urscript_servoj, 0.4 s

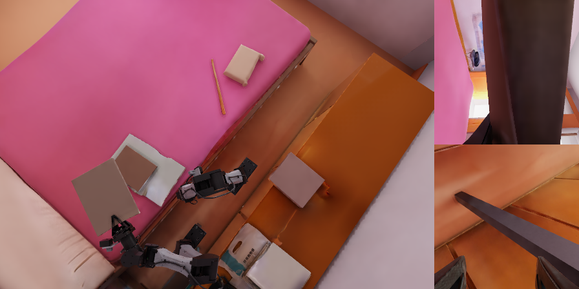R joints 56 117 52 -59 12 78, 123 -113 324, -13 -57 -81, -28 -76 58, 55. L joints 31 57 29 32 49 -94, 326 274 653, 94 -32 4, -4 2 100, 21. Camera 56 -87 1728, 12 -15 -98, -79 -62 0
servoj([0.9749, 2.0401, 0.9140, -1.0322, 0.2146, 1.3661]) # right
rq_move(113) # right
servoj([0.5397, 0.9888, 0.4995, 0.5569, 0.8630, -1.6325]) # left
rq_move(201) # left

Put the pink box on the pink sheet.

servoj([0.5084, 2.1802, 0.9159, -1.1066, 0.4881, 1.3562]) # right
rq_move(115) # right
rq_move(255) # left
